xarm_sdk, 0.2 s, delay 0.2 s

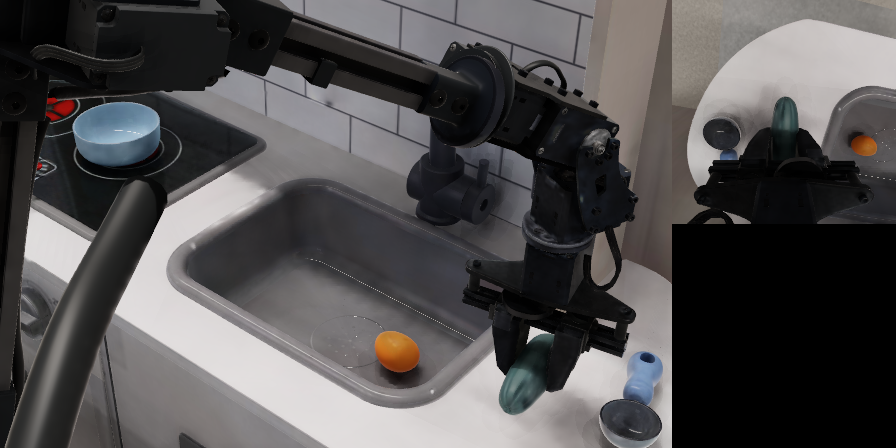R 305 -116 99, -2 1 -100, -22 98 2, 24. Camera -147 -350 548, 62 54 -58, 66 -75 0
arm.set_servo_cartesian([304.5, -115.5, 98.9, 179.1, -1.0, -167.4])
arm.set_gripper_position(359)

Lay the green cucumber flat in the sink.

arm.set_servo_cartesian([308.8, -116.3, 104.7, 179.5, 0.0, -167.2])
arm.set_gripper_position(137)
